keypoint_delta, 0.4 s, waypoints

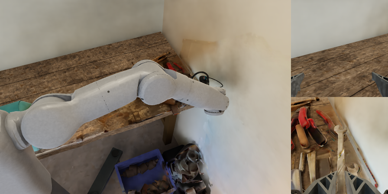R 245 777 667, -3 60 80, 100 -3 5, 8. L -991 624 267, 14 26 96, 99 1 -14, 83. Camera 846, 0 79 61, 100 0 0

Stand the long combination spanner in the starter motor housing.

R413451576450519466432525474
